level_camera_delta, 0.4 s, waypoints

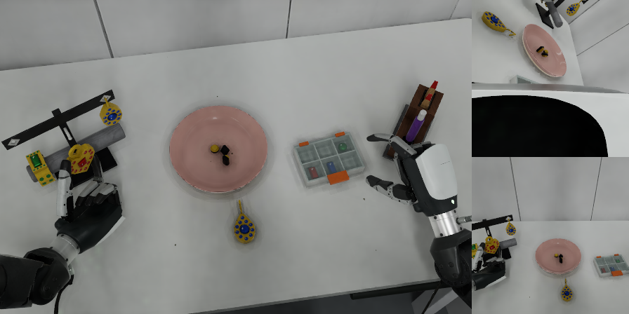R 249 955 482, -91 31 27, -5 -74 68, 68, tips -63 108 176, -56 199 166, -41 122 106, -58 127 97, -85 124 93. L -289 973 487, -11 -54 83, 46 72 52, 60, tips -4 112 189, -5 192 182, 5 124 115, 23 129 113, 45 130 116. Camera 1093, 0 89 46, 100 0 0

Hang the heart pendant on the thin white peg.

R500500500500500500504t500501500i500500500l500500500 L497496507501499500482t500499500i500500500
